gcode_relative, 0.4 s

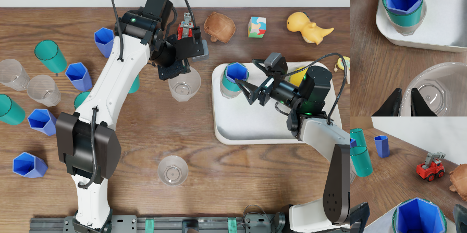R 410 -158 177, 63 74 -23, 75 -66 -5, 80. L 407 15 204, 7 -55 -83, -99 -15 1, 10. Camera 35 51 906, 32 -1 -95, -1 -100 1

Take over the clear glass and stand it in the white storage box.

T1 G91 G1 X-37.7 Y27.3 Z21.5 A-7.6 B1.2 C6.2 S79.8
T2 G91 G1 X-13.7 Y-11.8 Z7.4 A1.1 B-1.0 C-0.2 S0.0
